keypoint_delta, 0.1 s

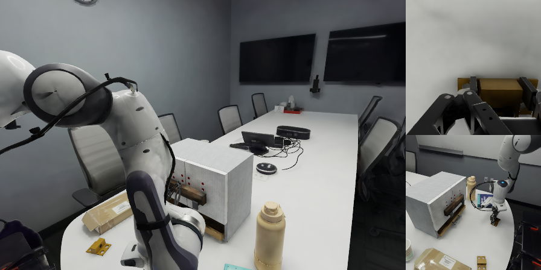R -144 651 416, 0 100 0, 67 0 -74, 54. Camera 664, -1 30 95, 100 3 0

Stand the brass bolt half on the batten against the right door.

R501500499527499469472499531
